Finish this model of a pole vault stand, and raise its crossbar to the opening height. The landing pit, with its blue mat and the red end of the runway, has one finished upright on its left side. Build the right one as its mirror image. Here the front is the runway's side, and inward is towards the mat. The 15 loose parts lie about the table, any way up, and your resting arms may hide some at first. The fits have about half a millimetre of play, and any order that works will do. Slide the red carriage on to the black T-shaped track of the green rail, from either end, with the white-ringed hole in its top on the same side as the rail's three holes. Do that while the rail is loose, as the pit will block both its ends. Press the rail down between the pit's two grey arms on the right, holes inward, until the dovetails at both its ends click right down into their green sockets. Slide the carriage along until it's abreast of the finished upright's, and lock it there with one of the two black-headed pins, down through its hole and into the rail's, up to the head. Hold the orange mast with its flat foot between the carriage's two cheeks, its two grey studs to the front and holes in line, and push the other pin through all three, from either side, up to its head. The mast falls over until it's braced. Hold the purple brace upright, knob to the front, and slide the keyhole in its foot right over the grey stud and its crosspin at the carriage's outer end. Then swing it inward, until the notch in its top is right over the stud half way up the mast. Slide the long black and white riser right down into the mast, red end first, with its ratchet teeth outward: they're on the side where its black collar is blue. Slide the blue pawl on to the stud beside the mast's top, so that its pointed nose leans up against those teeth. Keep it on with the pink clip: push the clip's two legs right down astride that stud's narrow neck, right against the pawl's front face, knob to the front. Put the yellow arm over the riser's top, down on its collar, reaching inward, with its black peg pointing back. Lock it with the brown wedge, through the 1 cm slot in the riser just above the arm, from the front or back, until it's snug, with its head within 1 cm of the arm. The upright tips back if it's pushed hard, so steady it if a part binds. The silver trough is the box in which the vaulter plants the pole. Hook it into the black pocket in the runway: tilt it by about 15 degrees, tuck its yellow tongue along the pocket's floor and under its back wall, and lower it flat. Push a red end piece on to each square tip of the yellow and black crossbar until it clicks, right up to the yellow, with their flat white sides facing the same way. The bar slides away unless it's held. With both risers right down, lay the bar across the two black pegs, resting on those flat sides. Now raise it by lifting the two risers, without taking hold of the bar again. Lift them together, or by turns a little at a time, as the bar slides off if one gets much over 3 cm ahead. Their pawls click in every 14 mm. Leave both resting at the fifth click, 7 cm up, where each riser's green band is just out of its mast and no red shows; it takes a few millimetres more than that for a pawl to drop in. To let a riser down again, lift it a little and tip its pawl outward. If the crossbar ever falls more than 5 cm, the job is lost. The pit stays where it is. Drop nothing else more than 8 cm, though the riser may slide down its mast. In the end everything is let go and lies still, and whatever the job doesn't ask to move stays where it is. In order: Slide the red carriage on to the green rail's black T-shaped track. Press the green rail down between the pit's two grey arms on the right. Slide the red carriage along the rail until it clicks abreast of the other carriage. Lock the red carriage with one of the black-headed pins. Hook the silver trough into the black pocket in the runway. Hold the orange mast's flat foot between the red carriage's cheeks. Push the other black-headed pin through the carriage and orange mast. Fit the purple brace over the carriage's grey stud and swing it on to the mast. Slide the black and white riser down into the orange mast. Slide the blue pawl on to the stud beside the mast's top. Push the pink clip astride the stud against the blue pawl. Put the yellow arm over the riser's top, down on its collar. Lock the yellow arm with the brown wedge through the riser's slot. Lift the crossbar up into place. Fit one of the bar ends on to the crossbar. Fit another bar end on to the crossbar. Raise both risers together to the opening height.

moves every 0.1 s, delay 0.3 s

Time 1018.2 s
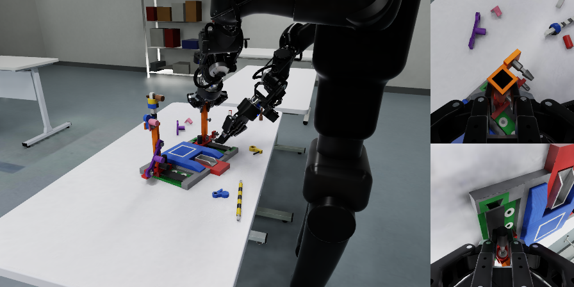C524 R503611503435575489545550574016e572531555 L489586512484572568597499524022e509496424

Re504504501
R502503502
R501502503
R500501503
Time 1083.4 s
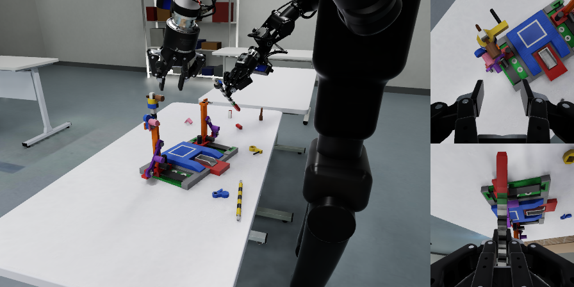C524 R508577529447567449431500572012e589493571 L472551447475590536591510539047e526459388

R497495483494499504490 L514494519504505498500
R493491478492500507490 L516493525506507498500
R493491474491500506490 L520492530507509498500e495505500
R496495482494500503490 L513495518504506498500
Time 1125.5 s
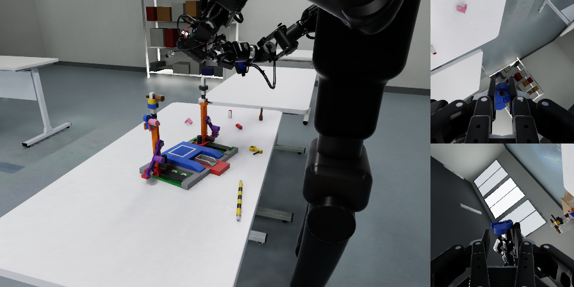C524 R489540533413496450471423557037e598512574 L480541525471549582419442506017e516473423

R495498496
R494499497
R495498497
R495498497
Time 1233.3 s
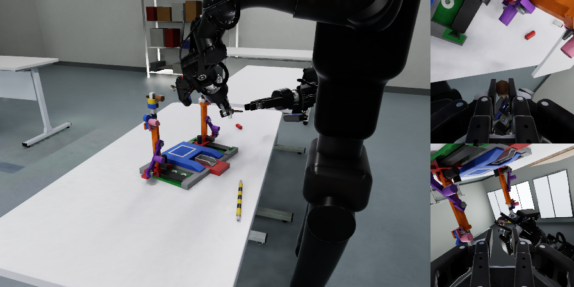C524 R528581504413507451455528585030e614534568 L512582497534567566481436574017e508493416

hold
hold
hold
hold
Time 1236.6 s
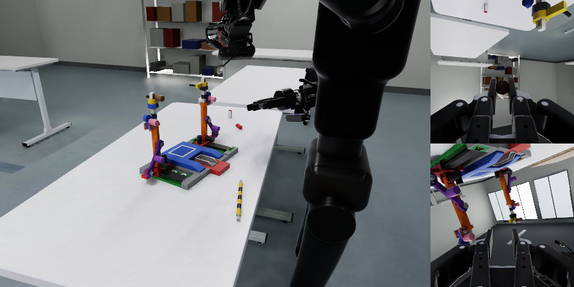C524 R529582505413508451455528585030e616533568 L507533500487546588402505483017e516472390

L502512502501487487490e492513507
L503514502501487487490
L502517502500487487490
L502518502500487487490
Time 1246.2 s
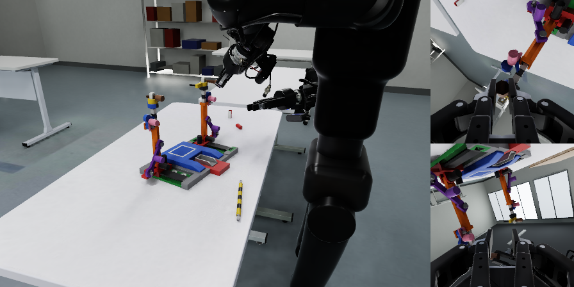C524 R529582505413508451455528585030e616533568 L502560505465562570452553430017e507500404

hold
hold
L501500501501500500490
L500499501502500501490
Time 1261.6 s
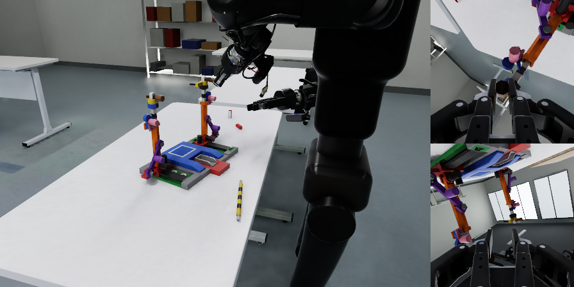C524 R529582505413508451455528585030e616533568 L500560508464560571451553431017e507500406

L506501496
L505502495
L503502497
L501502498
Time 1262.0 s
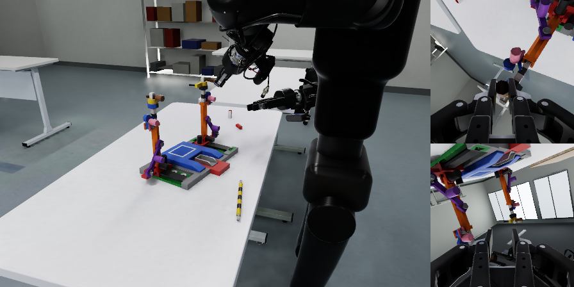C524 R529582505413508451455528585030e616533568 L502560506465560572451554431017e507500404

L501501498
L501501498
hold
hold
hold
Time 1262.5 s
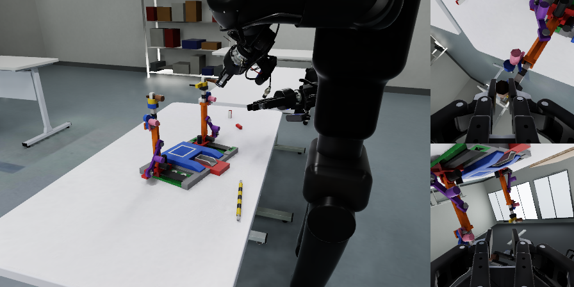C524 R529582505413508451455528585030e616533568 L503560506465560572451553431017e507500404

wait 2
L499501500498500501490
L498501500497500502490
L499500501496500503490
L499501501496500503490
hold
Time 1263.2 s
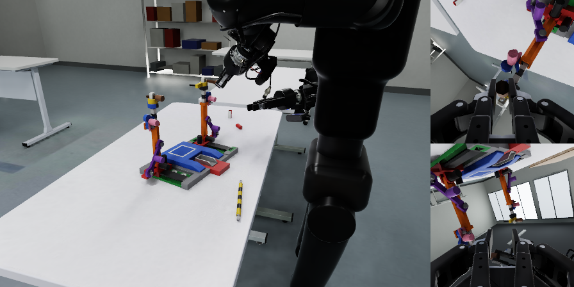C524 R529582505413508451455528585030e616533568 L502560505464561570451551430017e507500405

hold
hold
hold
L499500500
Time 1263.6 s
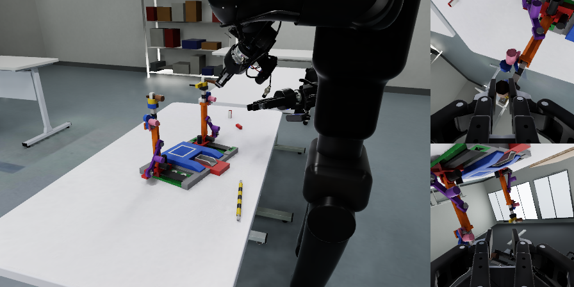C524 R529582505413508451455528585030e616533568 L502560505462563568450548428017e507499407

L499500499
L499500500
L498500500
L497500501
L498499502e500494502
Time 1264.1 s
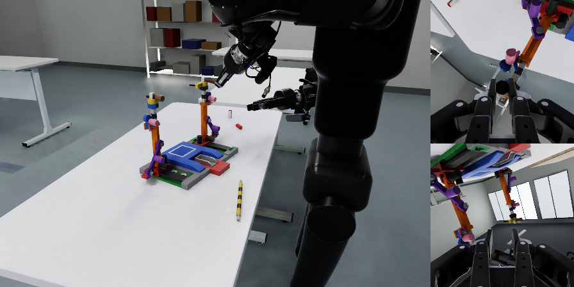C524 R529582505413508451455528585030e616533568 L502561505462563568449548428017e507498407

L498499502e500494503
L498499502
hold
hold
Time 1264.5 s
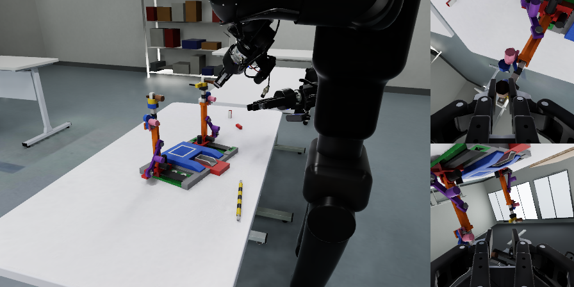C524 R529582505413508451455528585030e616533568 L501561506462563568450547428017e507497407

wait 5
L499500501
L498500501
L497500501
L497500502
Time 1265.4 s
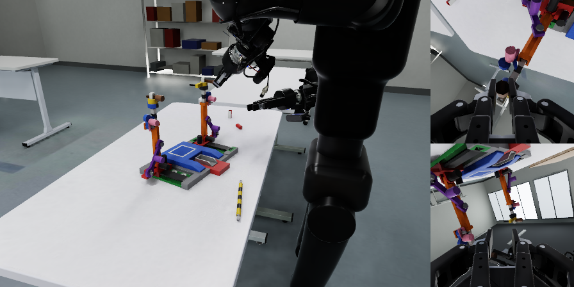C524 R529582505413508451455528585030e616533568 L500561506462563568449548428017e507497408

L498500501
hold
hold
hold
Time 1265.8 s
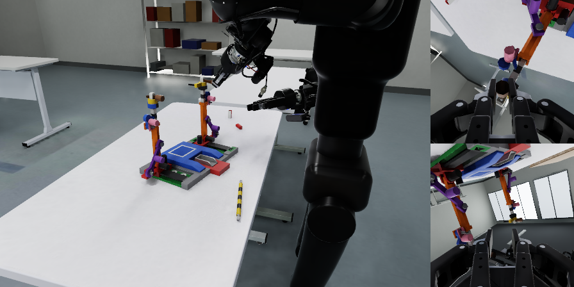C524 R529582505413508451455528585030e616533568 L499561506462563568449547428017e507497408

L499499501
L498499501
L498500501
L498500501
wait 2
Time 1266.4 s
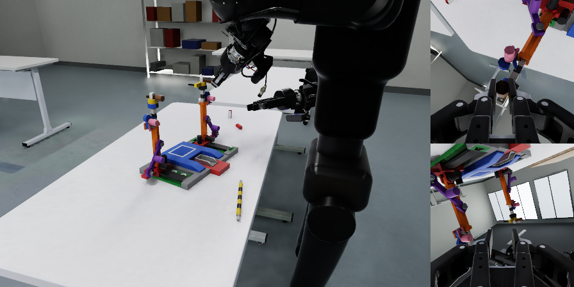C524 R529582505413508451455528585030e616533568 L499560507462563568449548428017e507497408

hold
hold
L499500501
L498500502
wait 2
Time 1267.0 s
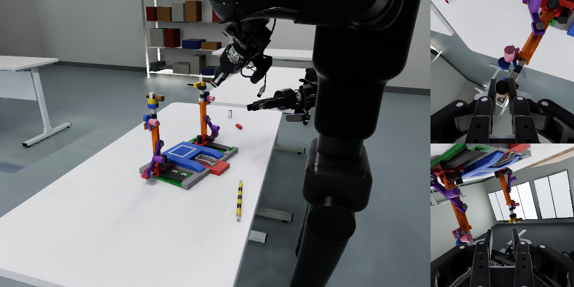C524 R529582505413508451455528585030e616533568 L499560507462563568449548428017e507497408

hold
hold
L499500499496500502490
L500500499493500504490
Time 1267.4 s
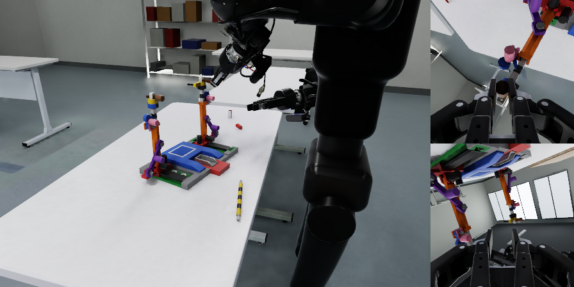C524 R529582505413508451455528585030e616533568 L498560507462563568449548428017e507497409

L500500500495500503490
hold
hold
hold
hold
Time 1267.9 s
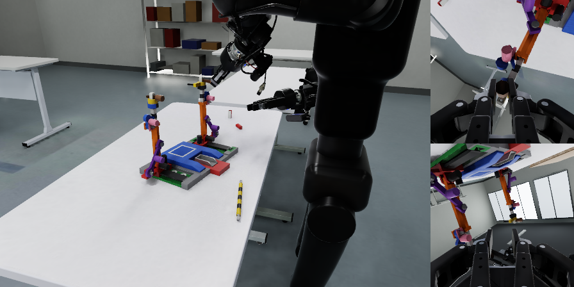C524 R529582505413508451455528585030e616533568 L498560507460566564448542425017e507495411

L500500500502500499490
L500500500505500497490
L500501499507500496490
L500501499507500496490
L500501499504500497490
hold
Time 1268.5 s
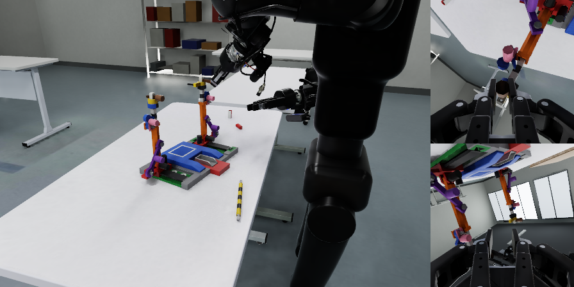C524 R529582505413508451455528585030e616533568 L498561508462563568449547428017e507496409

hold
hold
hold
L501502499
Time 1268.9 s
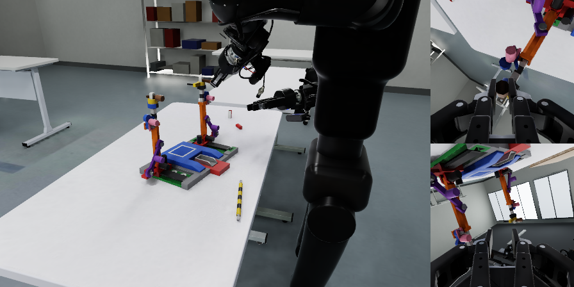C524 R529582505413508451455528585030e616533568 L498561507464561570450551430017e507498407

L501502499
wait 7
L500500499
L500499499
L503499499
L505499498
L506499497
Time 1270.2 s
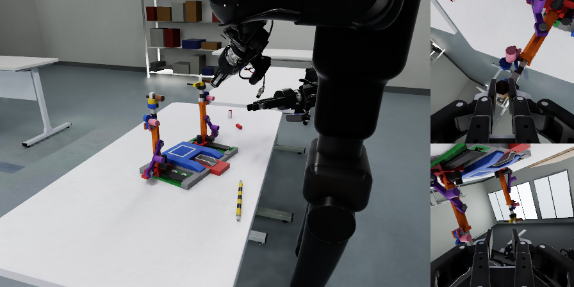C524 R529582505413508451455528585030e616533568 L498561507464561570450551430017e507498406

L505499497
L505499498e500505497
L505499498501500500490e500505497
L507499498
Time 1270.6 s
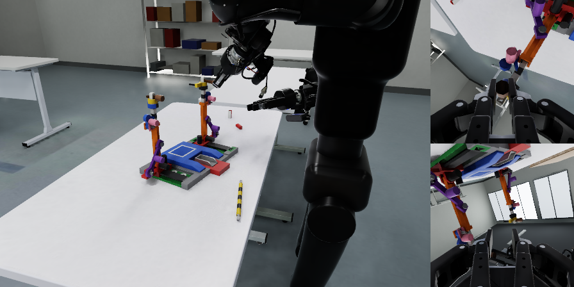C524 R529582505413508451455528585030e616533568 L501561506464562570450551430017e507498406

L506498498
L503498499
hold
hold
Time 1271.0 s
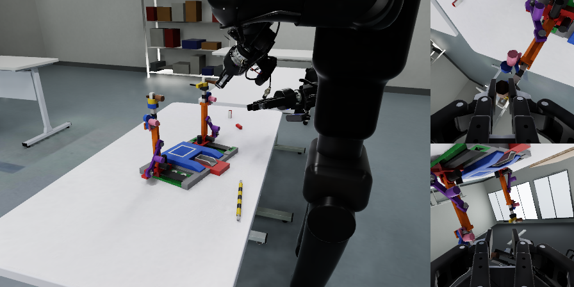C524 R529582505413508451455528585030e616533568 L503561505464562570451551430017e507499405

hold
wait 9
L500500501
L499500503
L498500504
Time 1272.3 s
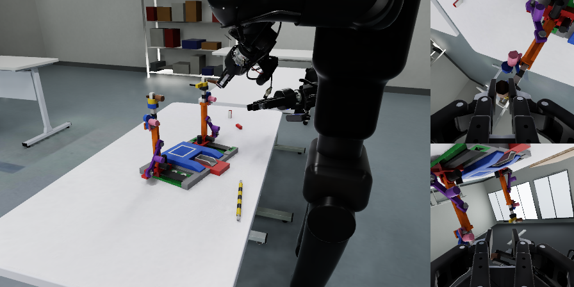C524 R529582505413508451455528585030e616533568 L503560505464561570450552430017e507499405

L499500504
L500500502
hold
hold
hold
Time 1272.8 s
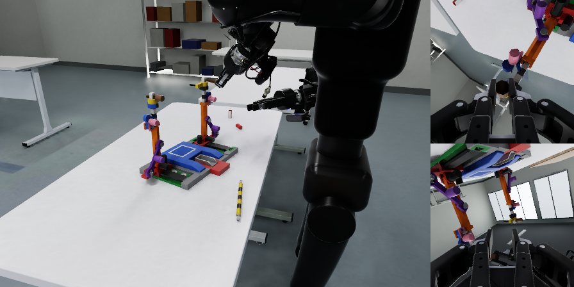C524 R529582505413508451455528585030e616533568 L502560506464561570451551430017e507499406

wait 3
L499500501
L498500502
L498500502
L498500502
L498500502
L498500502
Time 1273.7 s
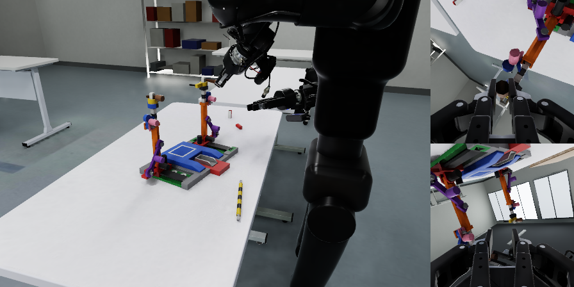C524 R529582505413508451455528585030e616533568 L502560506464561570451551430017e507499406

hold
hold
hold
hold
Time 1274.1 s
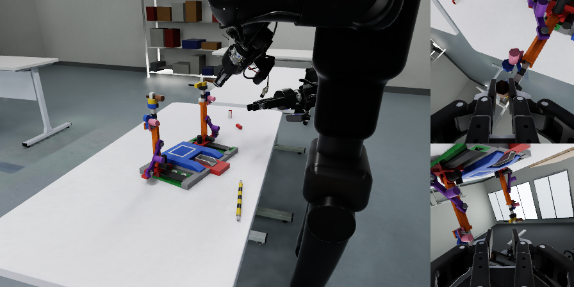C524 R529582505413508451455528585030e616533568 L501560507464561570451551430017e507499406

L502500499
L503500498
L504500497
L503501496
L501501497
L500501498
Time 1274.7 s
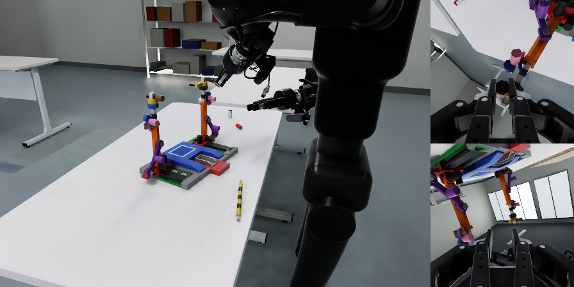C524 R529582505413508451455528585030e616533568 L502560507464561571450552430017e507499406

L498501497
L498501496
L498501496499499501490
L499501497
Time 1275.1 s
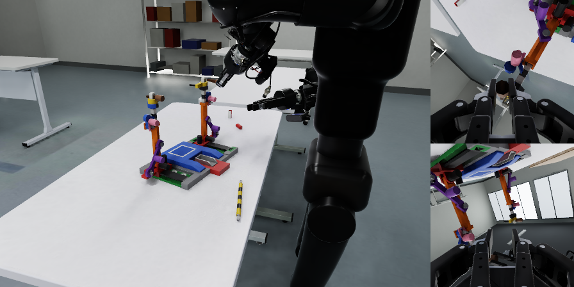C524 R529582505413508451455528585030e616533568 L503560506464561571450552430017e507499406

L499500498
hold
hold
hold
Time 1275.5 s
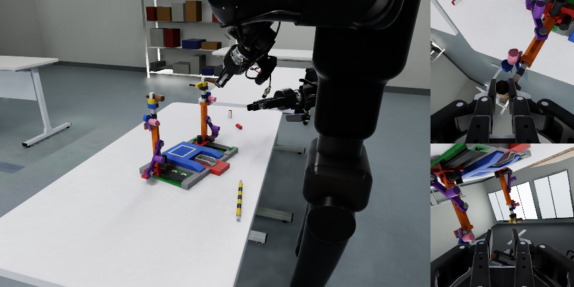C524 R529582505413508451455528585030e616533568 L502560505463561570451551430017e507499406

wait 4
L499500500
L498500501
L497500502
L497500502
L499500503
L499500503
L499499503
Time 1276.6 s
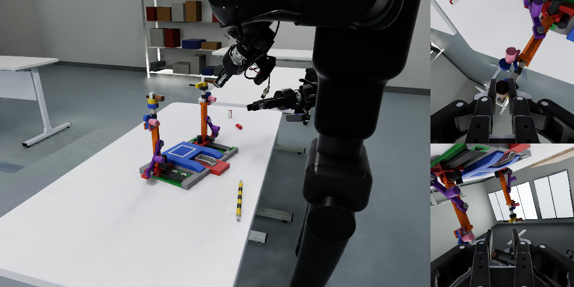C524 R529582505413508451455528585030e616533568 L501560505463561570451550429017e507499405

L499499503
L499499503
L500500502
hold
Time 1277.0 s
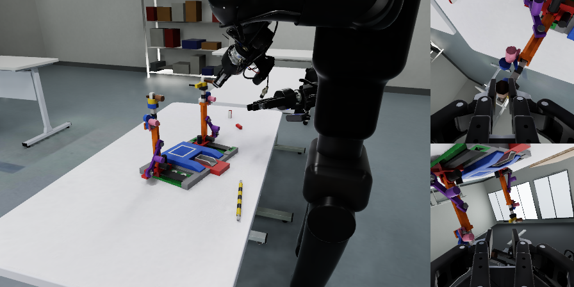C524 R529582505413508451455528585030e616533568 L500560506463562570451550429017e507499406

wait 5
L511500493499501500490
L522500486
L515500489
L505501492498506507490
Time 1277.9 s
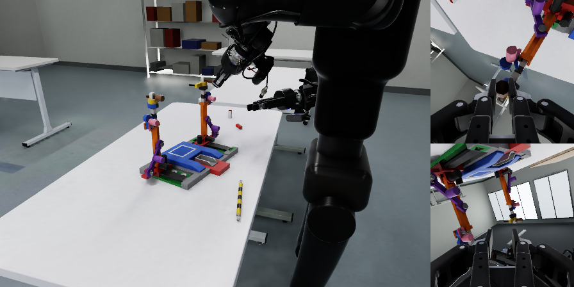C524 R529582505413508451455528585030e616533568 L502560505464562570450551429017e507499406

L501501491496510513490
L503503491495512514490e502479501
L501502492495512514490e503476503
L499501492495512514490
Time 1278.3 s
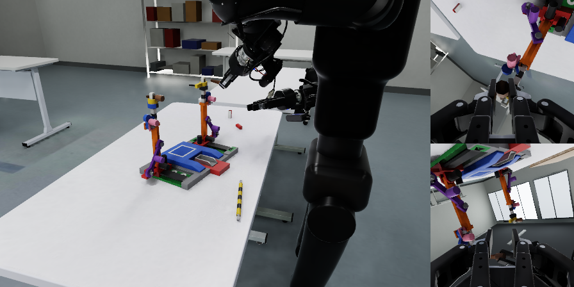C524 R529582505413508451455528585030e616533568 L506561501464560571440543433017e507496405

L500501492495513514490
L499502492495512514490
L499502492495512514490e505478508
L500502492495512514490e506476511
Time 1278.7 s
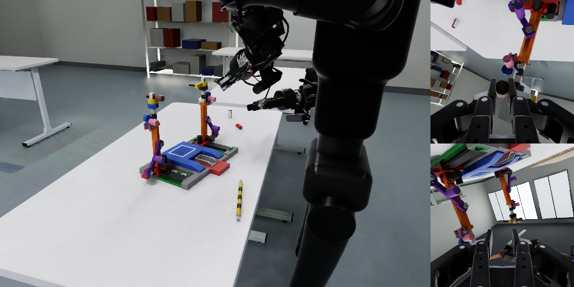C524 R529582505413508451455528585030e616533568 L507562499465558574421524443017e508488406

L500501493495513514490
L501502493495513513490
L500502492495512514490
L500502492495512514490e506486509
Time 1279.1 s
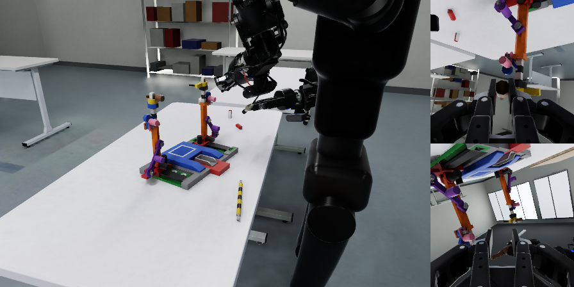C524 R529582505413508451455528585030e616533568 L507563496467556576409503458017e510482408

L500503492495512514490e506486511
L500502494495512513490
L500502493495511513490
L499501496497506508490
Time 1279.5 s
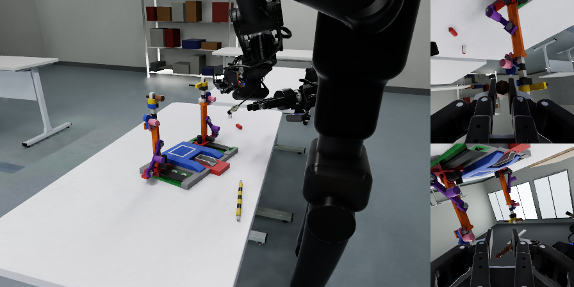C524 R529582505413508451455528585030e616533568 L507564493470555578405482476017e511478410

L499501498
hold
hold
R497490499506496502500
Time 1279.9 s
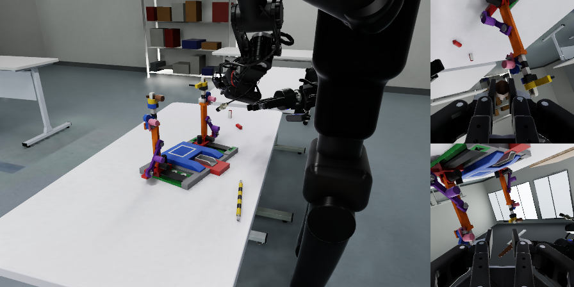C524 R529582505413508451455528585030e615533569 L507564491471555579405470486017e512475412

R493481498512491504500
R490475501514489506500
R490476502515489506500
R490478502516489506496
R489478501515489506500
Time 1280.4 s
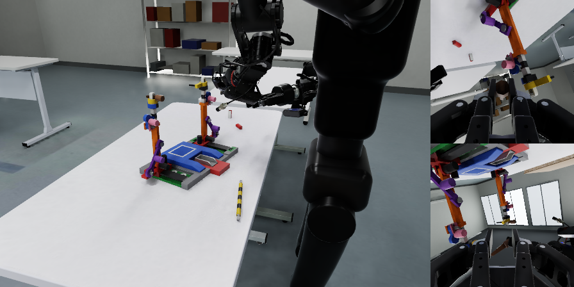C524 R528576504418511443445515582030e614527571 L507564491471555578406470486017e513475412

R489479501515489505495
R490480500515489506500
R490480500515489506500
R490482500515489506500
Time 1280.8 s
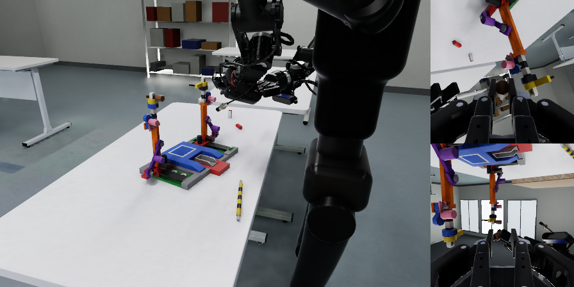C524 R524569504428520434432494573026e611518574 L507564491471555578406470486017e513475412

R489483500515489506500
R489485501515489506500
R489486501515489506500
R489487501516489506500
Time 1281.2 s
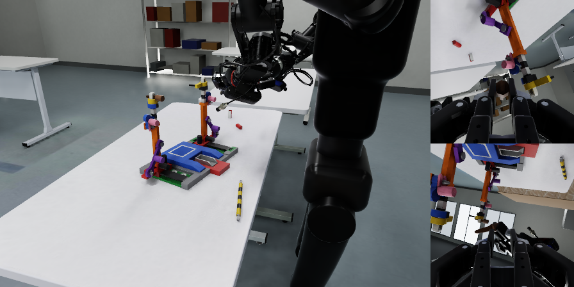C524 R521563503438531428422475557025e608511575 L507564491471555578406470486017e513475412

R489488499515489506500
R489489498515489506500
R489491498515489506500
R489491499514488506500
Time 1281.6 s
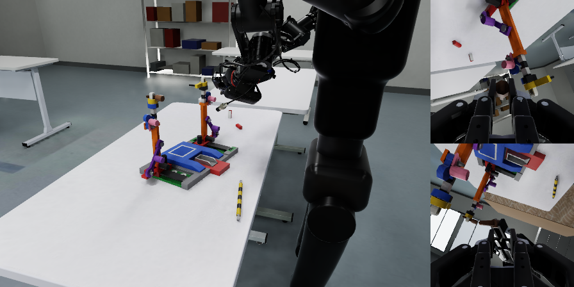C524 R518559503447543427416459536025e604507575 L507564491471555578406470486017e513475412

R489492498514488505500
R489492498514489505500
R492494497508493504500
R493496498508494504500e486484495
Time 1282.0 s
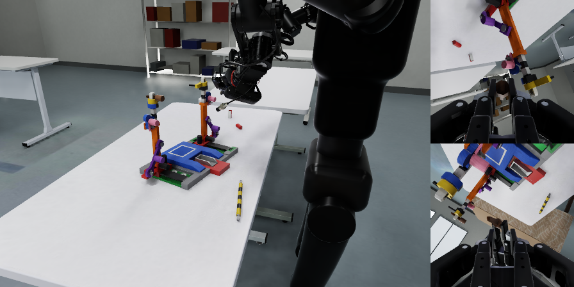C524 R515558504456556429415448511025e597503574 L507564491471555578406470486017e513475412

R494499499511492503500e483479493
R491492498509493505500
R492496498509492504500
R494502499511491503500
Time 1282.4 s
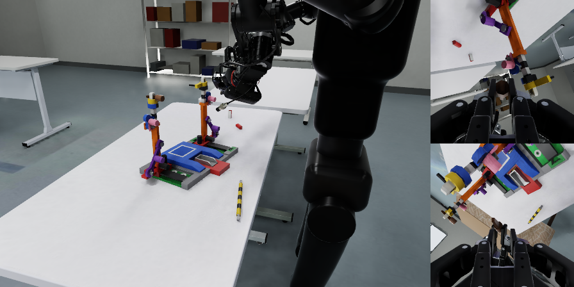C524 R512557503461564433417444494025e591499573 L507564491471555578406470486017e513475412

R494500498509493503500e486482491
R497500498504497502500e492485494
R496495499
R499498499
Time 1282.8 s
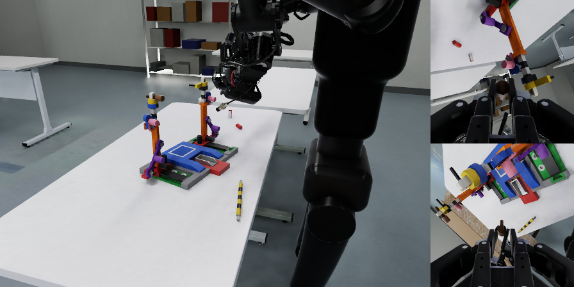C524 R510558503466571438421443479025e587495570 L507564491471555578406470486017e513475412

hold
hold
R500503497
R499505496
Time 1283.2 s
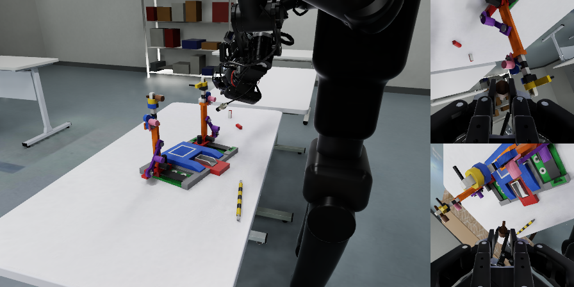C524 R509557503464571439422441478025e585492569 L507564491471555578406470486017e513475412

R499506495
R498506496e492491494
R498506496499500499500e491489493
R495500495
R496502495
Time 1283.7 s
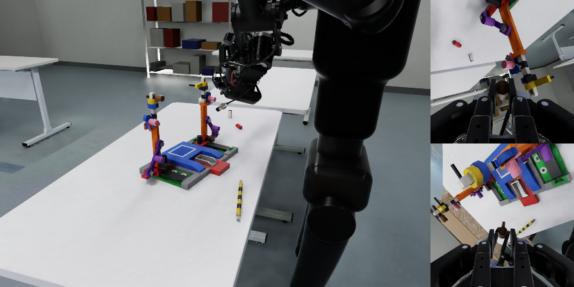C524 R509560502465571439421442478025e583492568 L507564491471555578406470486017e513475412

R497505496
R497506497
R497506497e492493494
R497506496e492492493
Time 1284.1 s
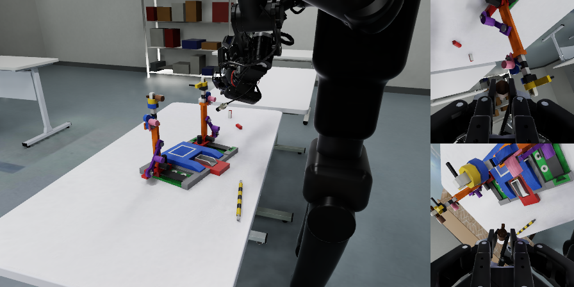C524 R508560500465570438422442477025e581490566 L507564491471555578406470486017e513475412

R495502494
R496503495
R497506496
R497507496
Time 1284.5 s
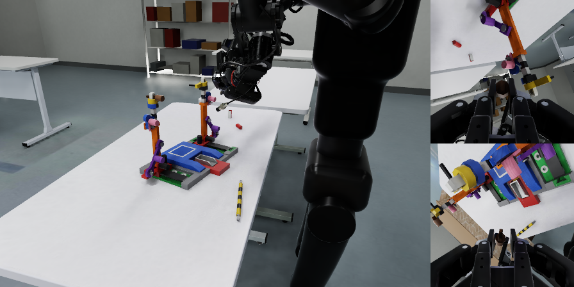C524 R507563498465570438422442477025e578489565 L507564491471555578406470486017e513475412

R499504498e495497496
Re497495497
R498498499
hold
